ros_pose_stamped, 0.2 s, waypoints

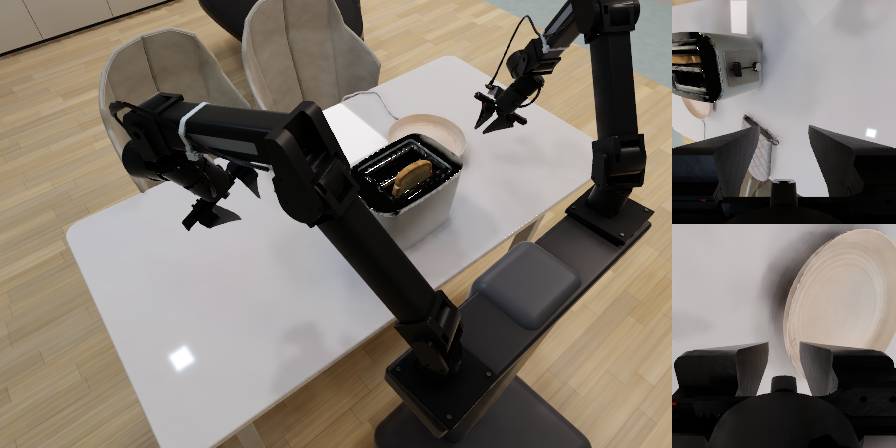R 385 -415 91, 34 33 -88, 65 60 47, 28. L 404 317 295, -5 -49 -87, 4 87 -50, 50. Camera -118 551 911, 48 -41 -77, -65 -76 -1
right_pose: {position: {x: 0.3846, y: -0.4149, z: 0.0910}, orientation: {x: 0.388, y: 0.889, z: 0.224, w: 0.094}}
right_gripper: {position: 0.0275}
left_pose: {position: {x: 0.4038, y: 0.3166, z: 0.2952}, orientation: {x: -0.026, y: -0.966, z: 0.257, w: 0.019}}
left_gripper: {position: 0.0499}

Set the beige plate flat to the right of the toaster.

finished: true
